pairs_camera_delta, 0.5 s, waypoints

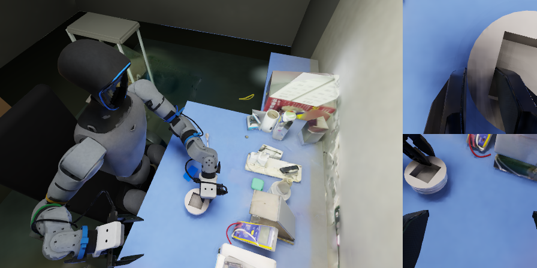R -161 267 517, 81 19 55, 16 83 -53, 78. L 19 237 716, -5 94 35, -100 -6 2, 21. Camera 782, 1 -57 -82

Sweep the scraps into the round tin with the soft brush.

R: position x=+13 y=-15 z=+19 rotation rx=+0.0 ry=-2.9 rz=-4.2 grip=-1 | L: position x=-5 y=-26 z=+15 rotation rx=-0.6 ry=-3.2 rz=-4.7 grip=-21
